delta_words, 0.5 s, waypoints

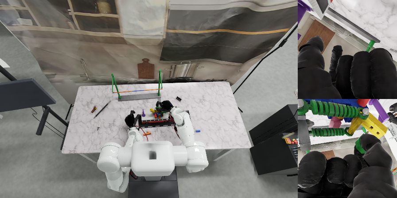R 39 1170 634, -87 49 -8, 6 -6 -100, 8, tips 11 -153 191, -3 -156 182, -12 -132 120, 20 -127 119, 24 -145 107. L -139 1256 622, 58 26 77, -80 0 60, 25, tips -12 140 208, -6 167 193, -15 134 118, 3 130 110, 11 131 104. Camera 1382, -2 85 52, 100 2 0

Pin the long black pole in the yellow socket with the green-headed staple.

R right 0 close 8t500500500i500500500r500500500 L left 90 down 17 away 33 tipnear 6 ccw 1 tipleft 4 open 7t498497501i498503501r500500500
